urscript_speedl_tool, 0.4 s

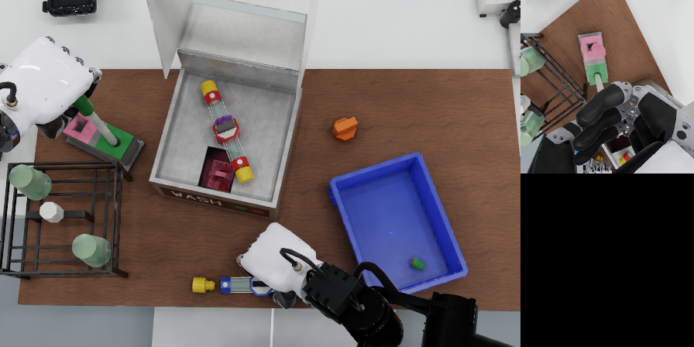R -24 927 76, -38 85 -36, -70 -1 72, 35, tips -56 110 186, -63 170 204, -63 120 151, -83 124 141, -103 129 132. L -258 733 297, 15 99 7, 56 -14 81, 18, tips 36 117 188, 39 173 198, 43 127 147, 64 131 139, 85 135 132. Camera 976, -3 96 26, 100 3 0

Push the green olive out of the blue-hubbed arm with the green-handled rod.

speedl(in_tool([0.000, 0.000, 0.000, 0.00, 0.00, 0.00]), a=5) # right
rq_move(255) # right
set_thumb([0.000, 0.000, 0.000]) # right
set_index([0.000, 0.000, 0.000]) # right
set_middle([0.000, 0.000, 0.000]) # right
set_ring([0.000, 0.000, 0.000]) # right
set_little([0.000, 0.000, 0.000]) # right
speedl(in_tool([0.002, -0.001, 0.018, 0.00, 0.00, 0.00]), a=5) # left
rq_move(255) # left
set_thumb([0.000, 0.000, 0.000]) # left
set_index([0.000, 0.000, 0.000]) # left
set_middle([0.000, 0.000, 0.000]) # left
set_ring([0.000, 0.000, 0.000]) # left
set_little([0.000, 0.000, 0.000]) # left
